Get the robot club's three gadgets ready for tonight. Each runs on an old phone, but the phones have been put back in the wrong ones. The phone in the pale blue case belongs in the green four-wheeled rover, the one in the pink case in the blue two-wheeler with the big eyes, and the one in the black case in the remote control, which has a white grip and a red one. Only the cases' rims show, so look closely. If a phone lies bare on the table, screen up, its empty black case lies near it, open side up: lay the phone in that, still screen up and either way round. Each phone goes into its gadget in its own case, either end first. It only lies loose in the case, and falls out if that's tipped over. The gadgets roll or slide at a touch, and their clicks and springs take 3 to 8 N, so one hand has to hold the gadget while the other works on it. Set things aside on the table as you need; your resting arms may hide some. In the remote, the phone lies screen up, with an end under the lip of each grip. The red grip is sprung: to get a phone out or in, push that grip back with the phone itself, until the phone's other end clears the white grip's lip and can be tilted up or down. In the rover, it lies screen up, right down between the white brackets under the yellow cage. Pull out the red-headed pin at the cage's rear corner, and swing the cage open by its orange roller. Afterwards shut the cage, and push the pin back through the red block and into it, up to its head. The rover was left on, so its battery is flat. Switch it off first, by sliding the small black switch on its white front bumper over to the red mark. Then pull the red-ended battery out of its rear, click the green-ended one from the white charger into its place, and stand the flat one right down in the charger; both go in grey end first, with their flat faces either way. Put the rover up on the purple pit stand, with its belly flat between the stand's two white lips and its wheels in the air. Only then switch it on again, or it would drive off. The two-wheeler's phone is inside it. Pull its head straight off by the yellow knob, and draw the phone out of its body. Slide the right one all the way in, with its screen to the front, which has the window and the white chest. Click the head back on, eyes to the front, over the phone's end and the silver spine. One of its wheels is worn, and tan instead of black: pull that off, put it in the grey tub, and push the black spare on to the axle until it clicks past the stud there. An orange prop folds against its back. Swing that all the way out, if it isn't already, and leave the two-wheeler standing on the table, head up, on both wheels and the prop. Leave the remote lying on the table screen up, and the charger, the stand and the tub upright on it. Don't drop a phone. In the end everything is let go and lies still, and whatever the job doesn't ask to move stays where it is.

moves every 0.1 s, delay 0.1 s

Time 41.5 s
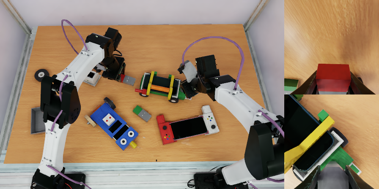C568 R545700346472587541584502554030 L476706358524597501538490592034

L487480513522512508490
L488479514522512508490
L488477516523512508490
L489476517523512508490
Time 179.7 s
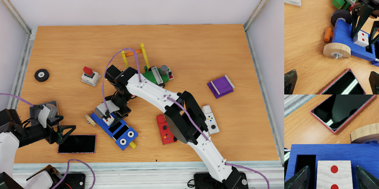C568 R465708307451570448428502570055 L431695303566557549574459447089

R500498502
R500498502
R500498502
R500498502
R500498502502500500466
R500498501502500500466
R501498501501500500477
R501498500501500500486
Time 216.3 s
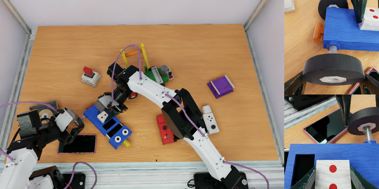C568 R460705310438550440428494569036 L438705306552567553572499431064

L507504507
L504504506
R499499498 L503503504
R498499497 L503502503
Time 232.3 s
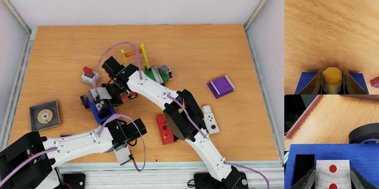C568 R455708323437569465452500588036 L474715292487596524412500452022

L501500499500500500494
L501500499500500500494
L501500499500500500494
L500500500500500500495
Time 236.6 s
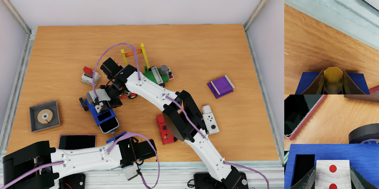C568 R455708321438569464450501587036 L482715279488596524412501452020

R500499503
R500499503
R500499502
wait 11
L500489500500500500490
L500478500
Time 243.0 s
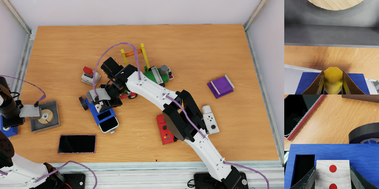C568 R454708322437569464451501587036 L373713306478597489533496406020

L495508504504498500490
L495508504504498500490
L495509504503498500490
L495509504503498500490
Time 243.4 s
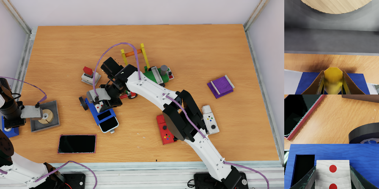C568 R454708322437569464451501587036 L373715306478597489533497406020

L495507504504498500490
L495504503504498500490
L495502503504498500490
L495502503503498500490
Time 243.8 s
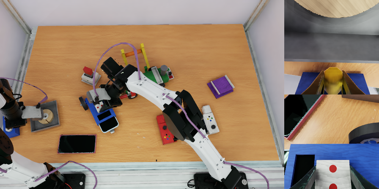C568 R455708322437569464451501587036 L373716307477597489533497406020

L495502503503498500490
L495502503503498500490
L496502502503498499490
L498502501
hold
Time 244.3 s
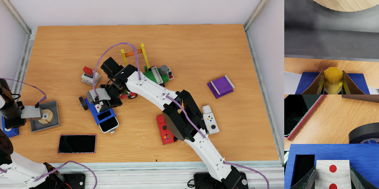C568 R455708322437569464451501587036 L371716307477597491535500406020

hold
L502501500
L502501500
hold
L502501500
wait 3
L501501500500500500525
L501501501500500500525
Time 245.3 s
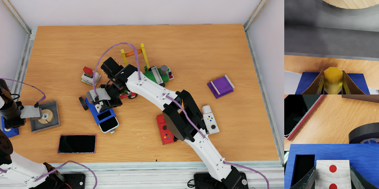C568 R455708322437569464451501587036 L371717307478597492535500406023

L500500501500500500521
L498497500
L497495500
L497495501
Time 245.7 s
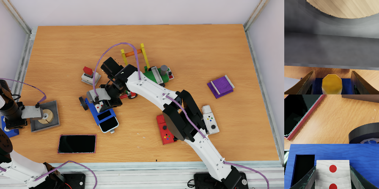C568 R455708322437569464451501587036 L372717307480598492535499406044

L497495501
L497496501
L497496501
L498483501
L499470500
L508463498501504502500
L517461495501508503500
L531469488499514502508
L542478484497518502508
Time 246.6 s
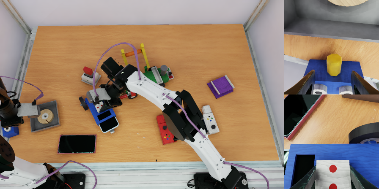C568 R455708322437569464451501587036 L376705308475597499530507405049

L537490482495516500506
L536492482495517500506
L535491482495518501506
L531493484495516501500
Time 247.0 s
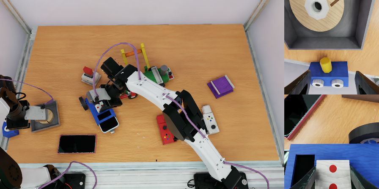C568 R455708322437569464451501587036 L385702304474597502518506402057

L535490484496517502506
L535490483496517502505
L530494483495515502500
L533491482495516502505
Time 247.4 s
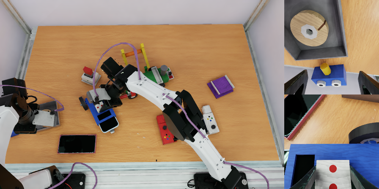C568 R455708322437569464451501587036 L397697302473596508499509400063

L533491481495516503505
L528494482495514503500
L531493481495515503506
L531492480495514503506
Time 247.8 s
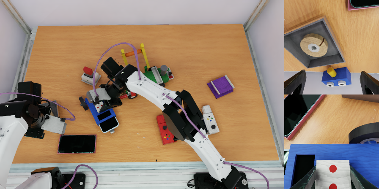C568 R455708322437569464451501587036 L406694300473595513484509402068

L535492479495515504500
L539491479496516504506
L538492479496515505505
L532493481496513505500
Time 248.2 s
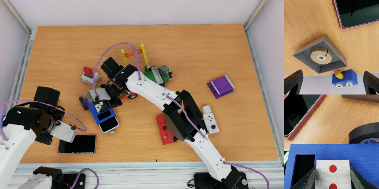C568 R455708322437569464451501587036 L420691296474595518464508407077

L532492484497513505506
L533489487499513505506
L528489492500511504500
L530491494500512505505
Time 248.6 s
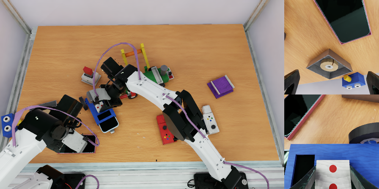C568 R455708322437569464451501587036 L433689291476594523446507416083

L531494496500512506505
L536497498500514506509
L538499500501515505506
L534502504501513505500
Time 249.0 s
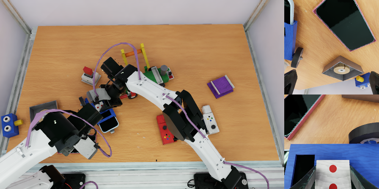C568 R455708322437569464451501587036 L444689290476594526433503426092

L533504508502513504500
L533508513503512503500
L533511516503512502500
L535516521503513501500
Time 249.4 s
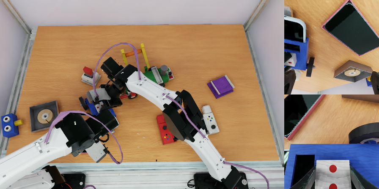C568 R455708322437569464451501587036 L452693291475593528426500433092

L536518523503514501500
L534518523504514501500
L527511518504512500500
L524508516504511500500
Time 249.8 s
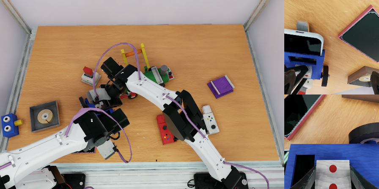C568 R455708322437569464451501587036 L458698296477593530421500439092

L521507515503510500500
L520508514502510502500
L519508512502509502500
L518505511502508501500
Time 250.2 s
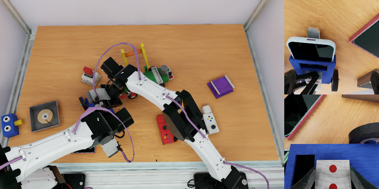C568 R455708322437569464451501587036 L462701298479592532417500444092

L516504510502508501500
L515504510502507501500
L515504509502507502500
L515504509502507502500
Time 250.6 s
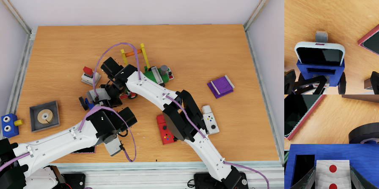C568 R455708322437569464451501587036 L465703300480592533415500447092

L513503508502506502500
L510501506502505501500
L508500505502504501500
L507499504502504501500
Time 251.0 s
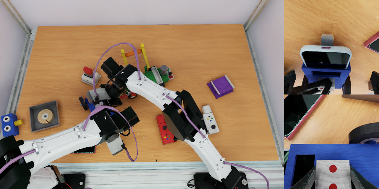C568 R455708322437569464451501587036 L466704301480592533414501448092

L506499504502504502500
L505499503501504502500
L505499503501503502500
L503500502
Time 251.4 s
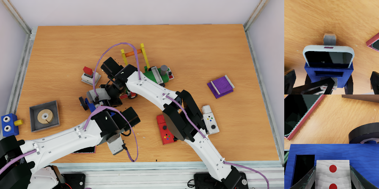C568 R455708322437569464451501587036 L467704301481592535413500450092

hold
hold
hold
hold
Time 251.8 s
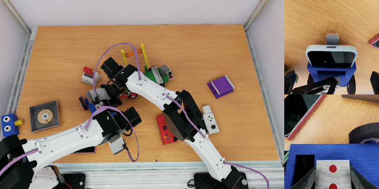C568 R455708322437569464451501587036 L468704302480591536413500452092

L499507503
L499512505
L498516507500498500500
L497514505
L494514504
L491514503
